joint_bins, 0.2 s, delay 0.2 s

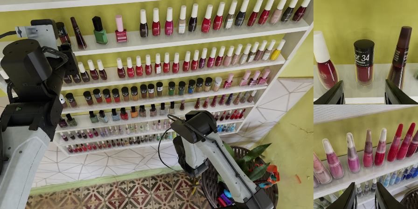R joints 27 163 46 85 43 22, 397 -178 -206, 87 -32 -38, -35 -94 0, 23. L joints -5 73 71 -4 -6 0, 432 229 335, 99 1 -12, 1 -100 -1, 43. Camera -28 40 677, 57 -9 -82, -15 -99 0

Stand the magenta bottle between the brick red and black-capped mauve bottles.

128 128 128 128 128 128 57 128 133 132 130 126 128 112
